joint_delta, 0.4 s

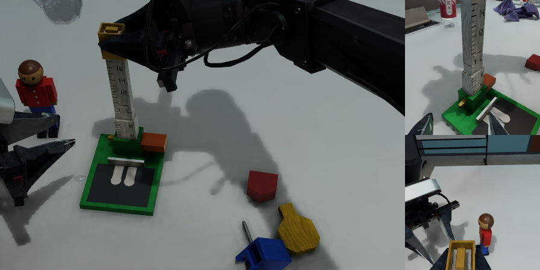R joints 30 127 106 -8 -54 -25, 438 105 210, 3 96 -27, 100 -3 -1, 19. L joints 3 106 33 55 54 17, 390 183 94, 59 -78 -21, -79 -61 1, 43. Camera -31 -29 623, 63 5 -77, 7 -100 0

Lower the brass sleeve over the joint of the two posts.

R498509481522498498481 L500500500500500500501
